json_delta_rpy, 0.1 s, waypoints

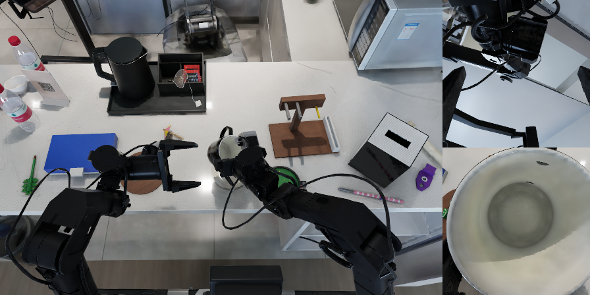R 399 17 154, 73 47 -49, 32 -88 -36, 87. L 311 96 266, 5 -100 2, 51 5 86, 100. Camera 2 28 918, 48 1 -88, 1 -100 0

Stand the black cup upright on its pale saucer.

{"right": {"position": {"x": 12.3, "y": 2.8, "z": -34.3}, "rotation": {"roll": -10.9, "pitch": 7.2, "yaw": -0.8}, "grip": 0.46}, "left": {"position": {"x": -1.8, "y": 0.7, "z": 1.8}, "rotation": {"roll": -0.3, "pitch": -0.3, "yaw": 0.0}, "grip": 1.00}}
